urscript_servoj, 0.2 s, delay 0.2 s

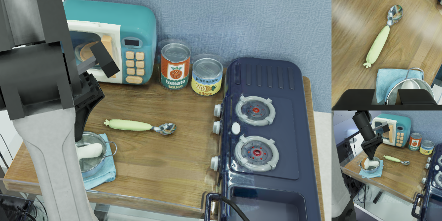R joints 27 117 85 -69 21 85, 301 130 38, 0 -40 -92, -83 -51 22, 5. Camera -179 -133 658, 68 12 -73, 17 -99 0
servoj([0.4686, 2.0420, 1.4760, -1.1981, 0.3659, 1.4822])
rq_move(238)

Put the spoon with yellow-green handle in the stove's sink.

rq_move(131)
